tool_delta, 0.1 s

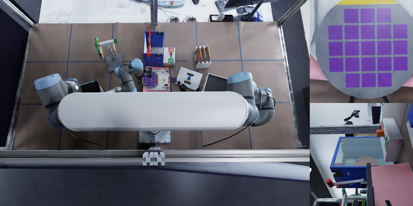R 183 1497 493, -64 0 77, -1 100 0, 43. L -131 1487 522, 0 100 0, 0 0 -100, 42. Camera 1607, -1 98 21, 100 1 0

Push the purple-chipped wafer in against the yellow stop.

R500500500500500500499 L513500499500500500501
